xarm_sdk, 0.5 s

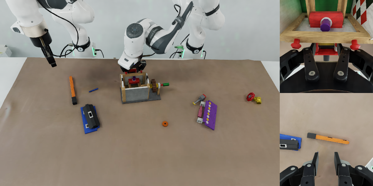R 442 -413 251, -1 0 -100, -87 -49 0, 33. L 351 -41 92, -24 -3 -97, 16 -99 -1, 50. Camera 1073 -34 853, -60 3 -80, 2 100 3
right.set_servo_cartesian([442.4, -413.3, 251.4, 179.7, 0.3, -60.7])
right.set_gripper_position(318)
left.set_servo_cartesian([350.9, -41.0, 92.2, -179.6, 14.1, 9.0])
left.set_gripper_position(485)

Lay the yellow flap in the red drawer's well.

right.set_servo_cartesian([442.4, -413.4, 251.6, 179.7, 0.2, -60.8])
right.set_gripper_position(313)
left.set_servo_cartesian([349.9, -42.1, 132.6, -179.8, 11.5, 8.9])
